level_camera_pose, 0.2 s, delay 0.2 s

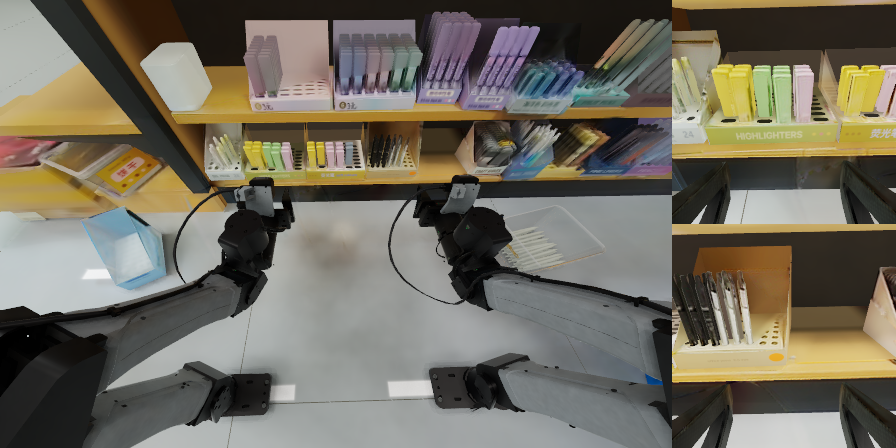R 246 397 358, -2 7 100, 100 0 2, 69. L -156 396 348, -3 8 100, 100 1 3, 70. Camera 468, 0 84 55, 100 0 0
R561599340498507600600500502069 L461599337497508600600501503070

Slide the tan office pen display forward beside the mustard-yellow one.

R561600340498507600600499502070
